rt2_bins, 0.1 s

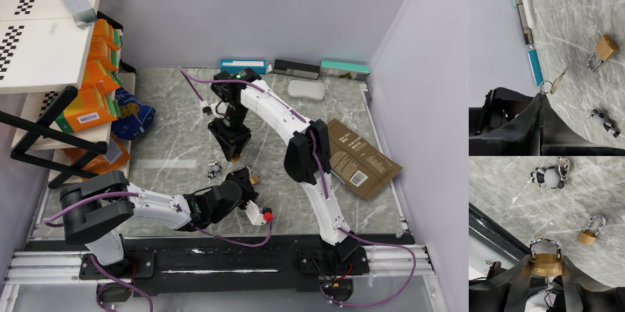R 300 -16 126, -21 24 -95, 62 -72 -32, 37. L 231 -58 125, 65 -67 -36, -27 24 -93, 1. Camera -202 26 943, 51 -5 -86, -3 -100 4

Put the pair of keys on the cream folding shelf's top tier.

0 128 128 128 128 128 128 255 127 129 129 128 128 128 255
